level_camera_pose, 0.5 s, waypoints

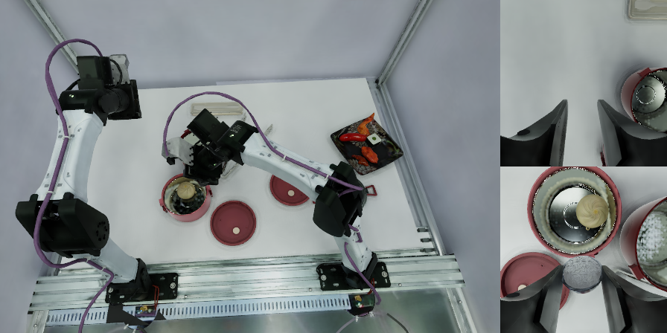R -147 719 352, -63 78 -4, -8 -1 100, 42. L -344 632 519, -5 72 69, 100 1 6, 34. Camera 876, -1 88 47, 100 1 0
R463680338437578496492499600042 L414658380495572569600501506034

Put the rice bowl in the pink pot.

R441695330437575480467497594000
